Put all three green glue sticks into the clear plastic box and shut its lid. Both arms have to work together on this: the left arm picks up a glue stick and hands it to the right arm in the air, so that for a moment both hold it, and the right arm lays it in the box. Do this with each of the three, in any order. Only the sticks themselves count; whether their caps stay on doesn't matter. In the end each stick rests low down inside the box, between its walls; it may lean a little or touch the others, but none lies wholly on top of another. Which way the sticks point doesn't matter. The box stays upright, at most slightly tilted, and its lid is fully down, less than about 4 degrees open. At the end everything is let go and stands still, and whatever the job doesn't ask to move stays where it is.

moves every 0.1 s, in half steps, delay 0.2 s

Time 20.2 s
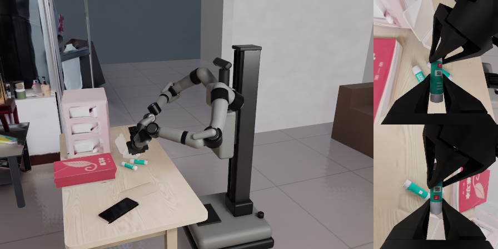C520 R429686656472580446419450468024e480628760 L433686650479572566593493537024e530642598

R500498500
hold
L499498498500500500521
L499498498500500500521
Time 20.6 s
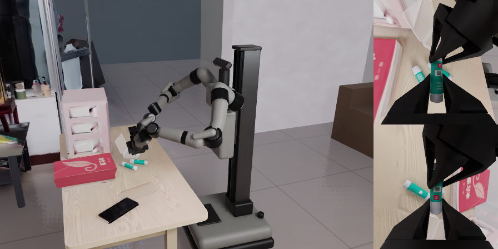C520 R429686656472580446419450468024e480628760 L433686650479572566593493537025e530642598

L501498498500500500515
hold
hold
hold
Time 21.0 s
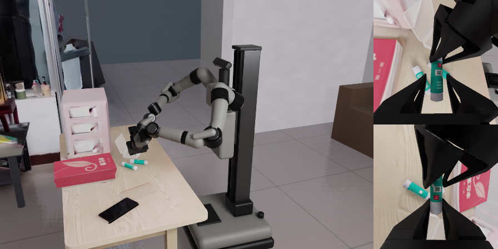C520 R429686657472580447419451469024e480628760 L432686650479572566593493537044e530642598

hold
L501496498
R499498502 L502492494
R496498507 L507482483
R494498515 L509472476
R489500530502502501490 L510476480499492502500
R486500542502506501490 L508484494499484502500
R486502556502516501490 L510502507500474500500
